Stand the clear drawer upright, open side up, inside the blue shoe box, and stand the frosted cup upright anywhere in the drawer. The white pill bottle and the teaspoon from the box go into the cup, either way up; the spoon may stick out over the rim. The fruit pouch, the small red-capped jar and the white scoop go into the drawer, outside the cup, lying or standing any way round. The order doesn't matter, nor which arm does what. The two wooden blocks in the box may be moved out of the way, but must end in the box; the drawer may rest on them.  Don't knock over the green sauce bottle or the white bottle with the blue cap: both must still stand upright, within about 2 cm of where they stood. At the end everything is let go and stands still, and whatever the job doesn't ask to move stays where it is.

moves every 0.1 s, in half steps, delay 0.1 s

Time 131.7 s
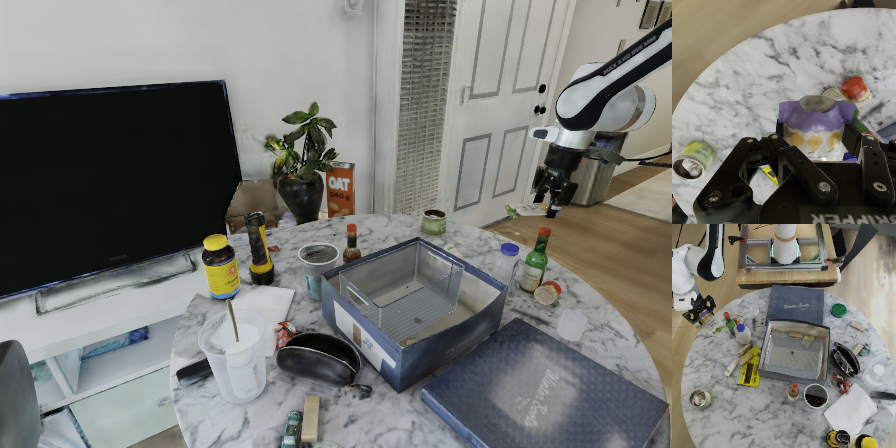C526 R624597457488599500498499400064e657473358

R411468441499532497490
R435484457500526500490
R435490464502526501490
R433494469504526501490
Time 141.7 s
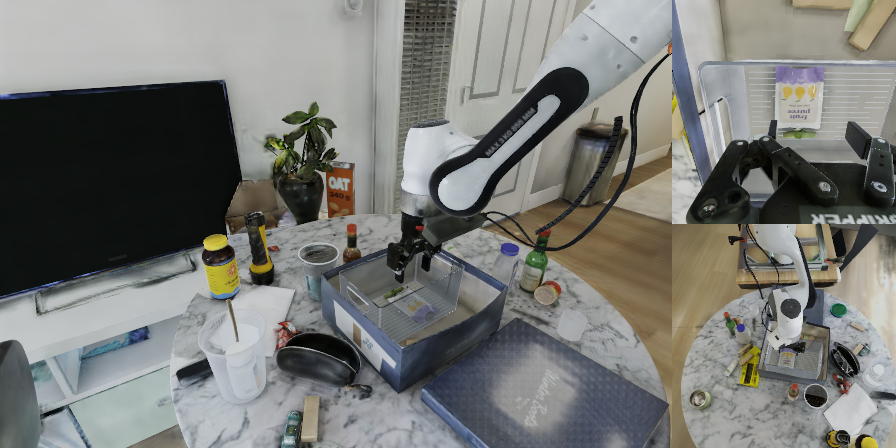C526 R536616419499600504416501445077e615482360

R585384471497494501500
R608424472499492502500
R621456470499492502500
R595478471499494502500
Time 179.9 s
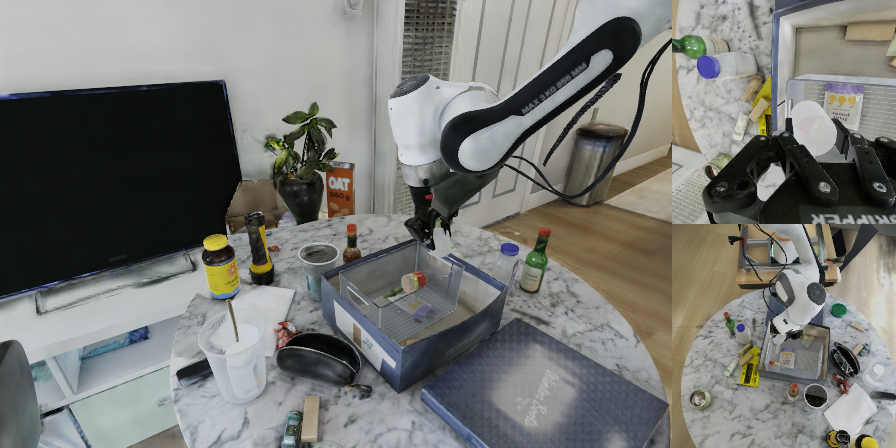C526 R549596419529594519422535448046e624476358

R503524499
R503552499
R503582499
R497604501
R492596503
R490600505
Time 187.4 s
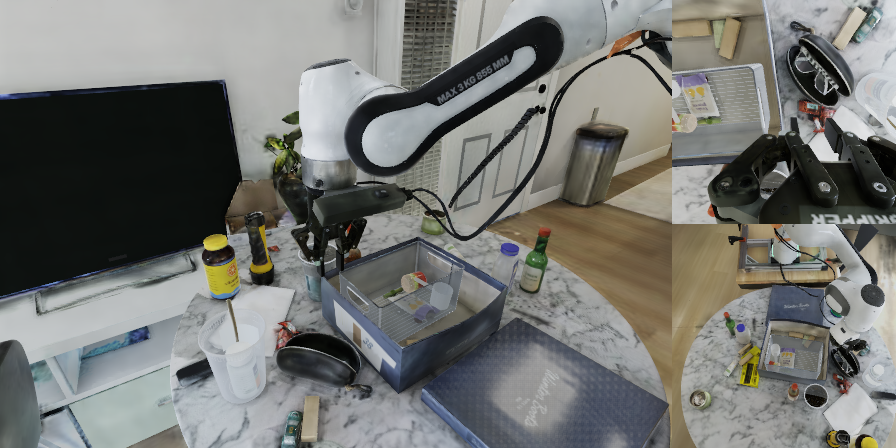C526 R489592386498600503411500455036e602489357

R418514463488510508500
R418516463488510508500
R423518467490510509500
R424516468490510509500
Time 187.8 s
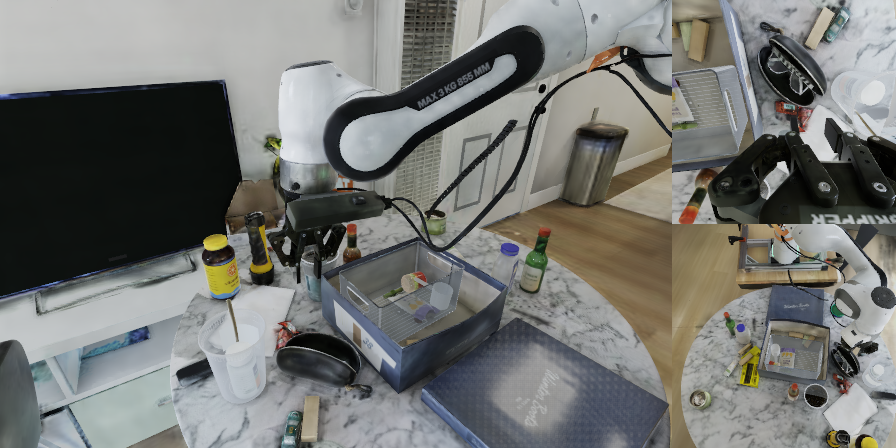C526 R479591381493600500410494457036e597493356

R428516470490510509500
R437516473491510507500
R444516478491508505500
R451516483492508503500
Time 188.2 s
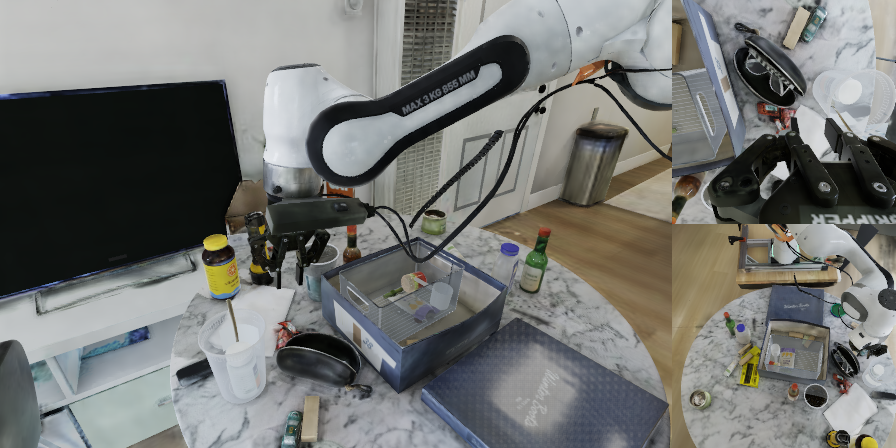C526 R471592377489599498409490459036e593497355

R456516485492508503500
R463516485492508503500
R465514484493506502500
R467514485493506502500e471524482
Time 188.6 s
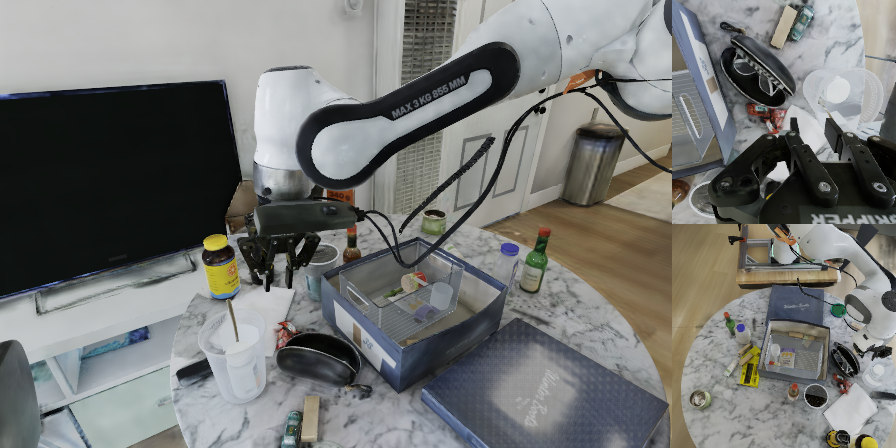C526 R467592375487599497409487460036e591499355

R465514484493506502500
R471514486495506502500
R477514489496504500500
R481514493
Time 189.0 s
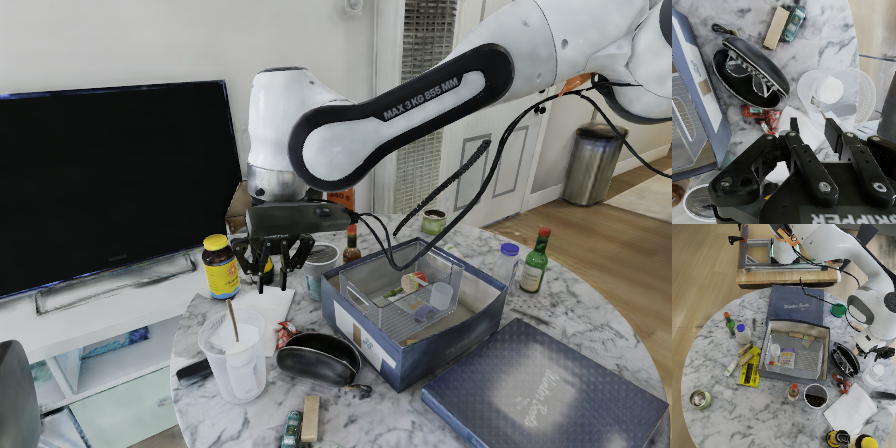C526 R464592374487599496409486461036e589500353

R485514494496504500500
R485514494496504500500
R486514492496504500500
R487512495
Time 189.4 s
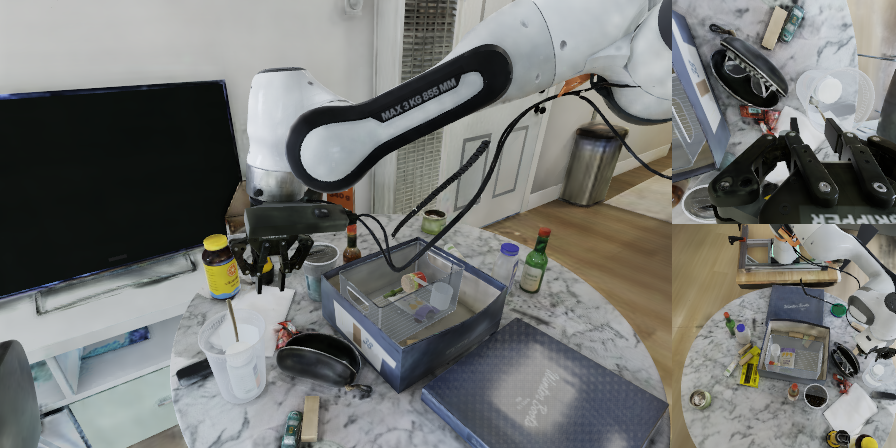C526 R464592374486599496409486462036e588501353

R489510496
R494504498
R497500501
hold
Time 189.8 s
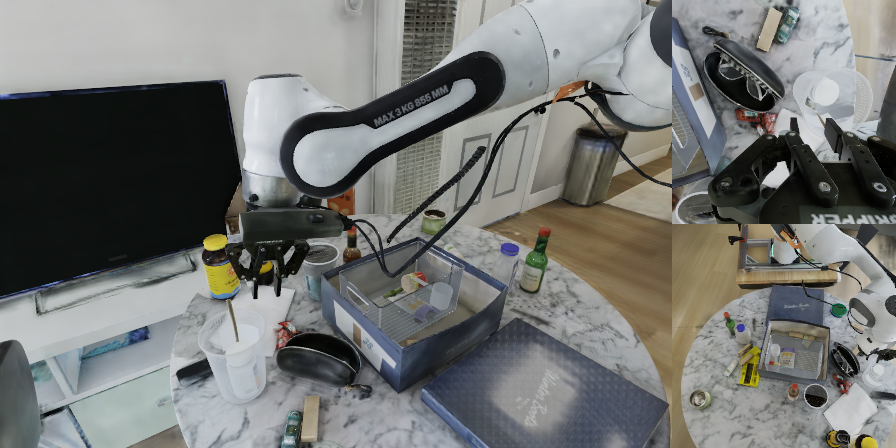C526 R462594373486599495408485463036e587503352

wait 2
R504500500
R504500500
R504500500
R504500500
R504500500
R504500500
R499520497
R496540494
R490564492
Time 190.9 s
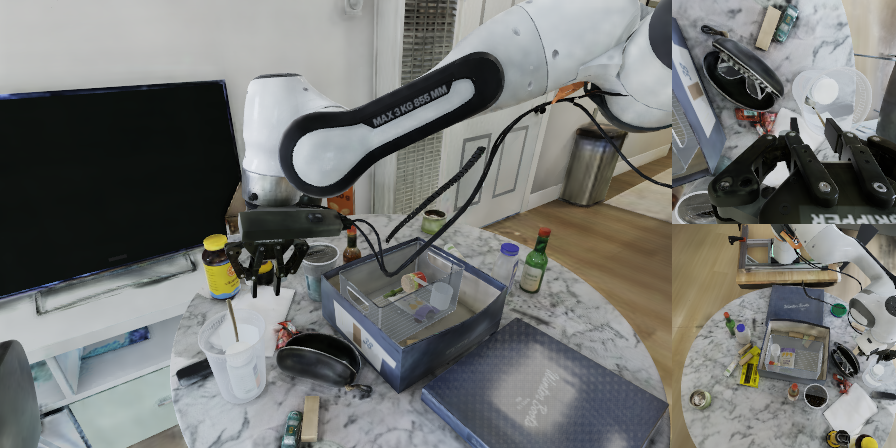C526 R462594373486599495408485463036e586503352

R484576492
R479570494
R477560499
R477546504
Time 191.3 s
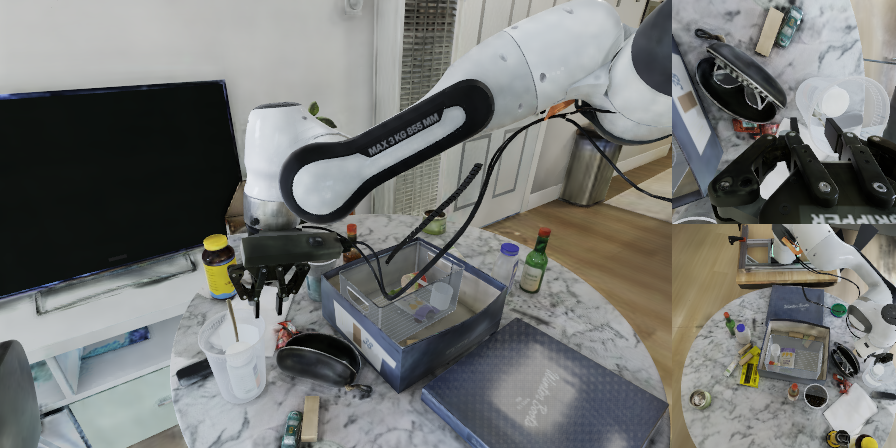C526 R462604371487599493408486464036e585507353

R478538506
R479530509
R481524510
R481522510
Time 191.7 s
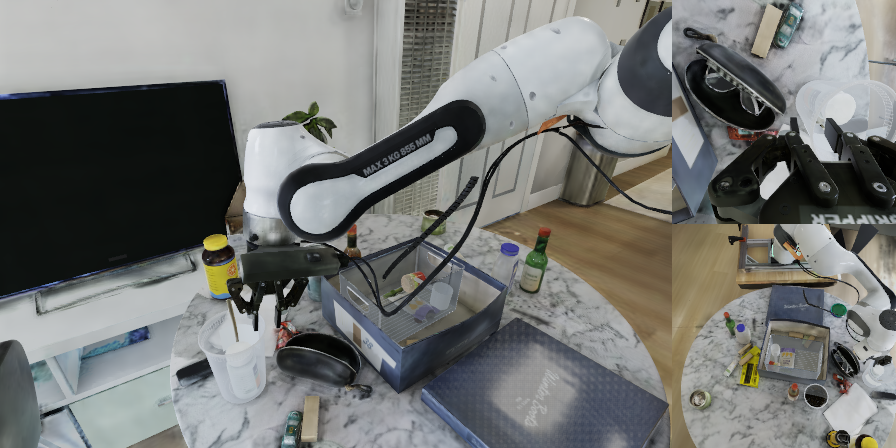C526 R461610370487599492408485464036e583511352

R483522510506498502500
R484522509506498502500
R484524509506498502500
R484520509506498502500
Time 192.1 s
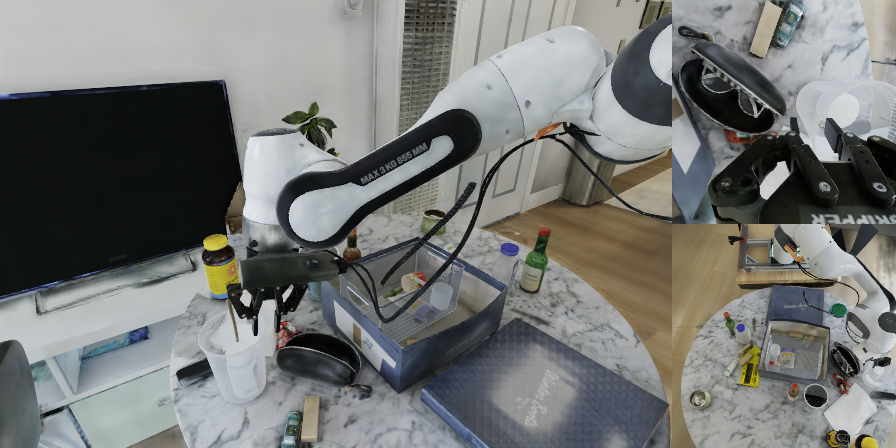C526 R460613370487599492408485464036e582513352

R483514510506498502500
R485508511506498502500
R485504511507498503500
R487504510507498503500
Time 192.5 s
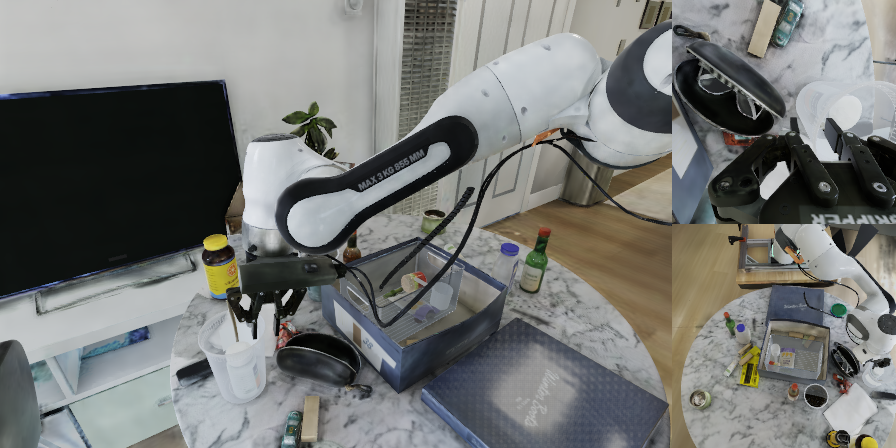C526 R460614370487599492408485464036e581515352

R488504508506498502500
R489504506
R491504505
R497502503
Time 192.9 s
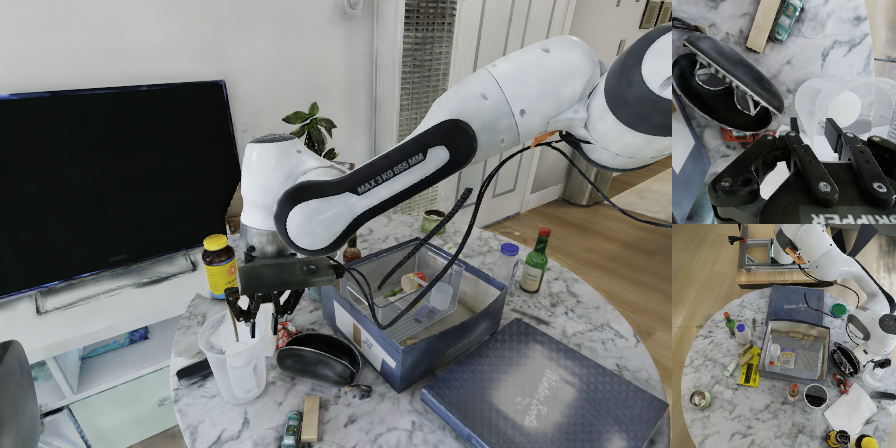C526 R459614371487599494408485463036e581516352

hold
hold
hold
hold
R501498498500500500464
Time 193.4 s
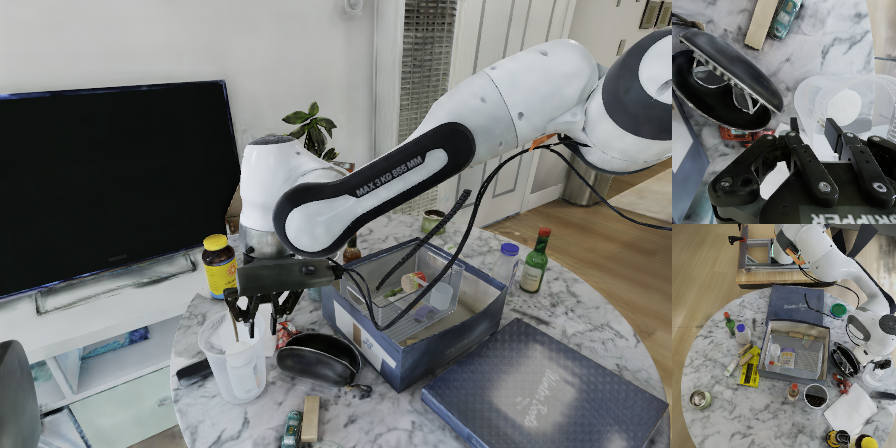C526 R458615372486599494408485463036e581516352

R501500498500500500464
R501500498500500500467
R501500498500500500478
R501500498500500500488
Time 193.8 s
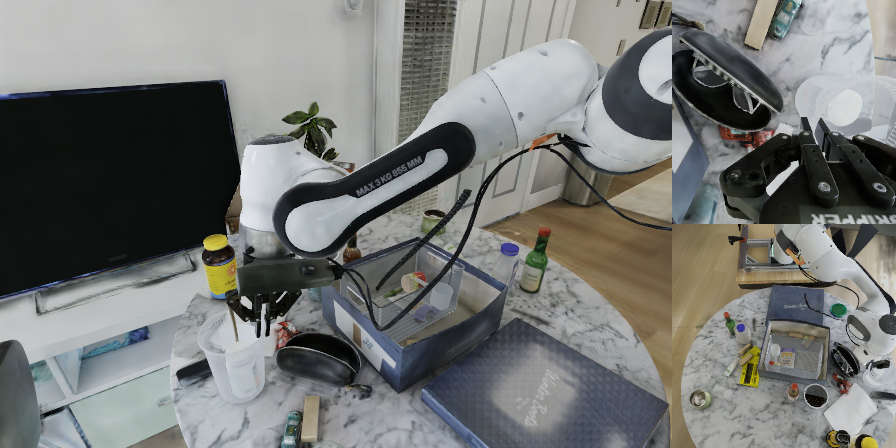C526 R458615372486599494408485463011e581516352

R501498498500500500491
R501498498500500500491
R503498499500500500491
hold
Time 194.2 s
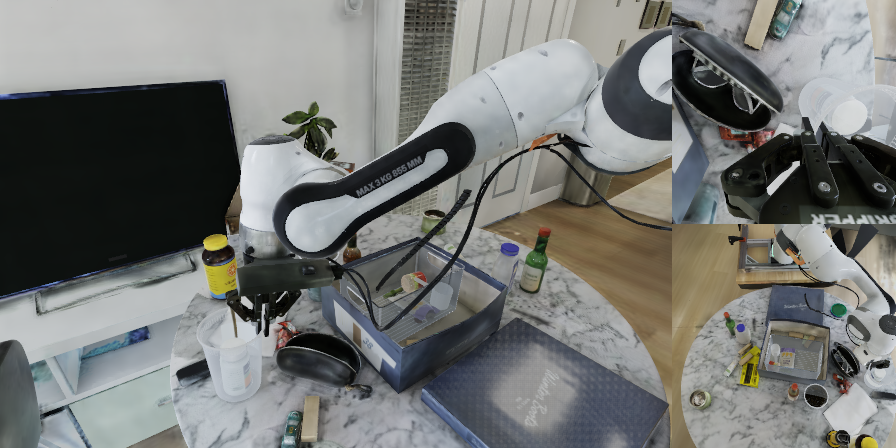C526 R458615372486599494408485463010e581516352

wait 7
R503468499
R503438499
R504392500
R510356502
